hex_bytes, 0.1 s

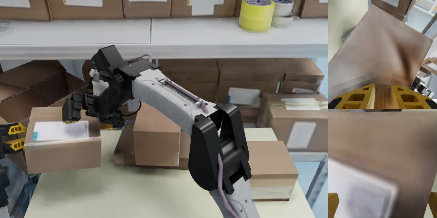R -205 504 621, -66 73 18, 72 55 42, 94. L -360 516 584, 62 34 70, -11 -85 51, 16. Camera 740, 0 60 80, 100 0 0

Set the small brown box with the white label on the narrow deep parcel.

83A81A77380481382A00879089A82C8057E8818D3C
